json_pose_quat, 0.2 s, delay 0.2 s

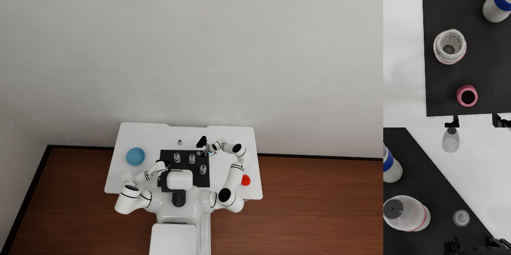R 407 -149 73, 17 24 -96, 82 -57 0, 43. L 170 119 78, -1 0 -100, 0 -100 0, 56. Camera -120 -47 1480, 47 0 -88, 1 -100 1
{"right": {"position": [0.407, -0.149, 0.073], "rotation": [0.067, -0.875, -0.460, -0.133], "gripper": 0.043}, "left": {"position": [0.170, 0.119, 0.078], "rotation": [0.002, 1.000, -0.001, -0.003], "gripper": 0.056}}

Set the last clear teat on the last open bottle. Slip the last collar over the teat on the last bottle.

{"right": {"position": [0.424, -0.119, 0.038], "rotation": [0.070, -0.875, -0.460, -0.132]}, "left": {"position": [0.194, 0.120, 0.038], "rotation": [0.001, 1.000, 0.001, -0.002], "gripper": 0.055}}
